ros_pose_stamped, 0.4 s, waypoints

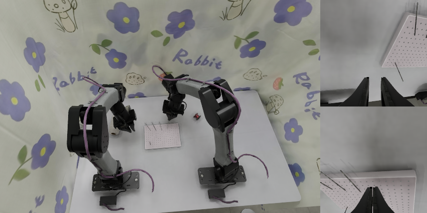R 289 -25 52, -20 22 -96, -23 -96 -18, 0. L 218 160 93, -25 -27 -93, 26 -94 21, 13. Camera -149 37 898, 52 -2 -86, -6 -100 -1
right_pose: {position: {x: 0.2892, y: -0.0251, z: 0.0518}, orientation: {x: -0.983, y: 0.106, z: 0.111, w: 0.101}}
right_gripper: {position: 0.0005}
left_pose: {position: {x: 0.2177, y: 0.1596, z: 0.0934}, orientation: {x: 0.976, y: 0.114, z: -0.142, w: 0.122}}
left_gripper: {position: 0.0128}

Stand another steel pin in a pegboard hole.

right_pose: {position: {x: 0.2969, y: -0.0064, z: 0.0853}, orientation: {x: -0.989, y: -0.026, z: -0.058, w: 0.135}}
right_gripper: {position: 0.0000}
left_pose: {position: {x: 0.2175, y: 0.1595, z: 0.0937}, orientation: {x: 0.976, y: 0.114, z: -0.142, w: 0.123}}
left_gripper: {position: 0.0122}
